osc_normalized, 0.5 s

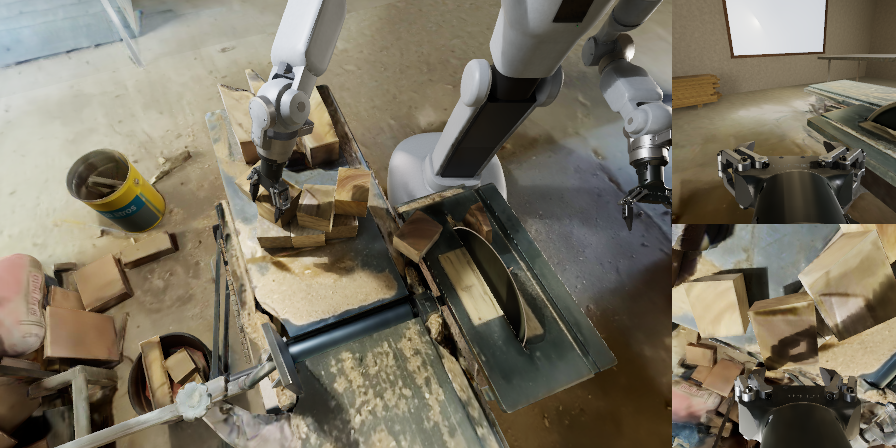R 494 -719 143, 24 -24 -94, 70 72 0, 79. L 539 227 113, 95 -12 -27, -13 -99 -3, 102. Camera 923 -545 918, -45 0 -89, 0 100 0

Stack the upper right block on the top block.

[0.007, -0.003, 0.000, -0.002, -0.004, 0.002, -0.69, 0.000, 0.000, 0.000, 0.000, 0.000, 0.000, -1.00]
